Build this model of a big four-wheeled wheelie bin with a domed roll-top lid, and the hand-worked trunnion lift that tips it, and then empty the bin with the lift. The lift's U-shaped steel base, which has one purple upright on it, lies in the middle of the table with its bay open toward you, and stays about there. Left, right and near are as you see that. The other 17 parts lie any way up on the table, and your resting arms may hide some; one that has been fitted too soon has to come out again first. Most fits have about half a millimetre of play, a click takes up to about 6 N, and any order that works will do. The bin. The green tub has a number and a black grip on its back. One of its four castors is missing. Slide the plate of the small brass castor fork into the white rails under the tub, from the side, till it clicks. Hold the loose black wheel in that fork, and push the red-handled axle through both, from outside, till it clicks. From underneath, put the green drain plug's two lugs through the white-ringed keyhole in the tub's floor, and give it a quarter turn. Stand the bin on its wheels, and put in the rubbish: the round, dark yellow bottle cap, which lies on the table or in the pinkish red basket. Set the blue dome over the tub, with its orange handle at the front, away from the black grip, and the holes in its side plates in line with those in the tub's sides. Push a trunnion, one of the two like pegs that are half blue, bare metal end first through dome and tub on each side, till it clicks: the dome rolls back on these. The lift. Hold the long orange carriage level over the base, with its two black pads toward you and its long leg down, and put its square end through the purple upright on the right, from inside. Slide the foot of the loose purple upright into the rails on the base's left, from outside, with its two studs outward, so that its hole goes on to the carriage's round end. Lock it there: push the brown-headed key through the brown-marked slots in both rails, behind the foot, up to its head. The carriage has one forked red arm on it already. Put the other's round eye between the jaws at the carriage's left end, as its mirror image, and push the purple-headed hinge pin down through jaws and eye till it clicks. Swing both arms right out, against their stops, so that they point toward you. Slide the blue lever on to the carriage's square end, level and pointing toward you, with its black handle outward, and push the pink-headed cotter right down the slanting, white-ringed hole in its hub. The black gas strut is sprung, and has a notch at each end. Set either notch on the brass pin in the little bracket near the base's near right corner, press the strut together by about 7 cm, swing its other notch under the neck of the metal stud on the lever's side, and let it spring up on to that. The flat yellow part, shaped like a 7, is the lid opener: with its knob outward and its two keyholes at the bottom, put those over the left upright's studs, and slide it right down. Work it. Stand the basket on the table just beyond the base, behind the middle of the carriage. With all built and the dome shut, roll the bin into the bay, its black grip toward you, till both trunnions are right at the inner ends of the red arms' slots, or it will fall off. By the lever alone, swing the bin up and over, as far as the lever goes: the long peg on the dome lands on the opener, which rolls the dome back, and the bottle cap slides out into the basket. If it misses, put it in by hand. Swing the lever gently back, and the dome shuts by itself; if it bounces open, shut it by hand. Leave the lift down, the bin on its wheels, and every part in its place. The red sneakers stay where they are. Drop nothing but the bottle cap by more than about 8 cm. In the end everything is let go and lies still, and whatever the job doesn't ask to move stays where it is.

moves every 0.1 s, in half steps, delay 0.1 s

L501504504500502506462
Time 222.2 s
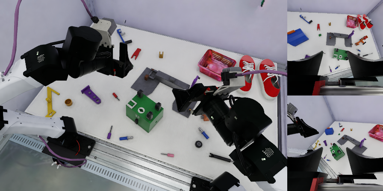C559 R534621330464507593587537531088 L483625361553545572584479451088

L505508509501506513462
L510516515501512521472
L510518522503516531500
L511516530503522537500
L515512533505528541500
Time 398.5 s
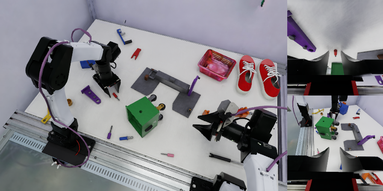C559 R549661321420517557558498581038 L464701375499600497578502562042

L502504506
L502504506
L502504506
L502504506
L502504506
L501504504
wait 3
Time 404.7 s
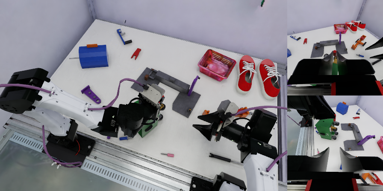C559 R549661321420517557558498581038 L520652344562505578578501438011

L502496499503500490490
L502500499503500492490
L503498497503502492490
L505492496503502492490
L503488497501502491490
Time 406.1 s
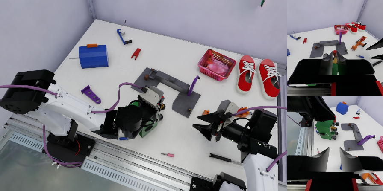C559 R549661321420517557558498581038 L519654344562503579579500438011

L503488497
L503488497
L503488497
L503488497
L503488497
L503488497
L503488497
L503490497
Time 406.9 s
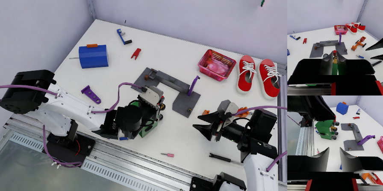C559 R549661321420517557558498581038 L520653344562502579579499438011

L502492499
L502496499
hold
hold
hold
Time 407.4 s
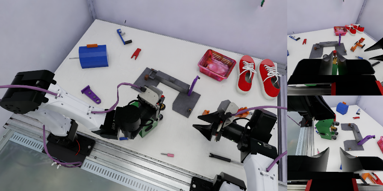C559 R549661321420517557558498581038 L520652344562501579578498438011

hold
L502504499
L504506500
L507508502
L507510502
L507508502
L505506502
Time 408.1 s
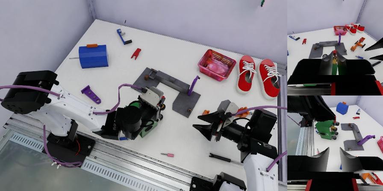C559 R549661321420517557558498581038 L520653344562501579579498438011

L505504502
L503502503
hold
hold
hold
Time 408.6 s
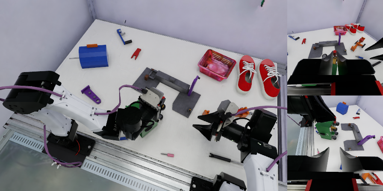C559 R549661321420517557558498581038 L520654343562501579578498438011

hold
hold
hold
hold
hold
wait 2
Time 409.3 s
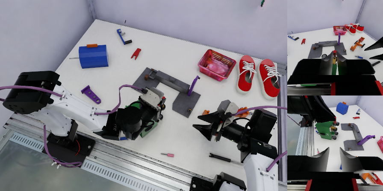C559 R549661321420517557558498581038 L521654343563500578578498437012

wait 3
L499504498
L497506499
L497508499
L497508499
hold
hold
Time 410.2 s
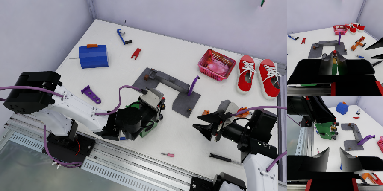C559 R549661321420517557558498581038 L520655344563501578578499437012

hold
hold
hold
hold
hold
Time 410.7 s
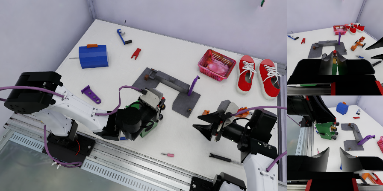C559 R549661321420517557558498581038 L520655344563501578578498437012

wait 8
L499500498
hold
hold
hold
L500502500
L500504500
L498506501
L498508501
L498508501501500502490
L500506500
L500506500
L500508500
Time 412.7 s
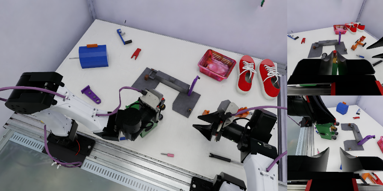C559 R549661321420517557558498581038 L520657344563501578578499437012

L500508500
L500508500
L498508501
L498506501
L498506501
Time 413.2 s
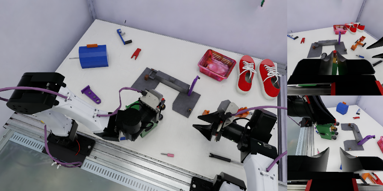C559 R549661321420517557558498581038 L520657344563500578578498437012

L498506501
L498506501
L498506501
L498506501
L498506501
L498506501
L498506501
L498504501
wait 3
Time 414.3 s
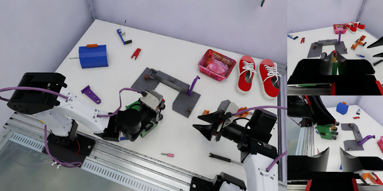C559 R549661321420517557558498581038 L520658343563501578578499437012

hold
L500506500
L499512498499498503490
L501514497
L499514498
L499514498
L499518498
L497520499
